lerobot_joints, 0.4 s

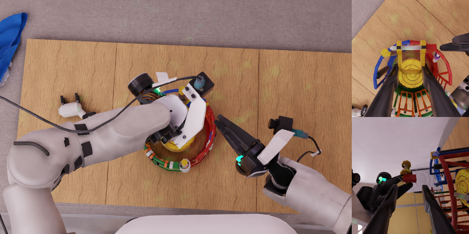R joints -34 -45 71 -8 141 24 -12, 289 -64 169, 74 67 1, -10 12 -99, 31. L joints -91 26 -101 0 -93 18 40, 312 -4 185, 30 -41 -86, -79 -61 1, 29. Camera 141 26 1058, 18 0 -98, -3 -100 0
{"right_j1.pos": -33.6, "right_j2.pos": -44.9, "right_j3.pos": 70.7, "right_j4.pos": -7.9, "right_j5.pos": 141.2, "right_j6.pos": 24.4, "right_j7.pos": -11.5, "right_grip.pos": 73, "left_j1.pos": -91.4, "left_j2.pos": 26.4, "left_j3.pos": -101.5, "left_j4.pos": -0.4, "left_j5.pos": -92.7, "left_j6.pos": 17.8, "left_j7.pos": 39.8, "left_grip.pos": 68}

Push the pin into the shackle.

{"right_j1.pos": -29.2, "right_j2.pos": -42.8, "right_j3.pos": 65.4, "right_j4.pos": -8.0, "right_j5.pos": 141.2, "right_j6.pos": 22.9, "right_j7.pos": -9.9, "right_grip.pos": 76, "left_j1.pos": -91.4, "left_j2.pos": 26.4, "left_j3.pos": -101.5, "left_j4.pos": -0.4, "left_j5.pos": -92.7, "left_j6.pos": 17.8, "left_j7.pos": 39.8, "left_grip.pos": 0}
